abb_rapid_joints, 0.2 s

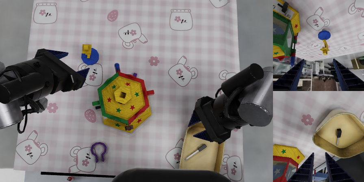R joints -32 -57 30 -120 -81 89 24, 246 -145 83, -14 30 -94, -88 -48 -2, 29. L joints -91 92 -99 -128 61 29 -133, 409 185 169, 45 -33 -83, 57 82 -2, 72. Camera 162 15 968, 21 1 -98, 3 -100 0
T_ROB_R: MoveAbsJ [-32.2,-56.6,29.8,-119.7,-80.6,88.7,24.2], vmax, fine, tool0;
T_ROB_R: g_MoveTo 29.1;
T_ROB_L: MoveAbsJ [-90.5,91.7,-99.2,-128.2,61.3,28.7,-132.7], vmax, fine, tool0;
T_ROB_L: g_MoveTo 72.2;

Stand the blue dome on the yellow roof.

T_ROB_R: g_MoveTo 30.5;
T_ROB_L: MoveAbsJ [-87.9,85.8,-99.4,-122.8,57.5,30.3,-137.7], vmax, fine, tool0;
T_ROB_L: g_MoveTo 72.8;
